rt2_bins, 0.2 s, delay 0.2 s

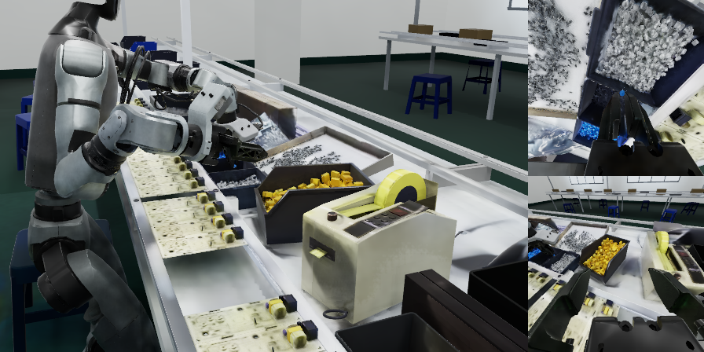R 238 -271 234, 87 40 -30, 41 -91 -4, 82. L 319 121 85, 14 0 -99, -91 -38 -13, 7. Camera 20 -1056 467, 29 90 -33, 95 -31 0

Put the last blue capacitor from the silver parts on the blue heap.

0 128 128 128 128 128 128 0 128 150 128 119 126 150 255
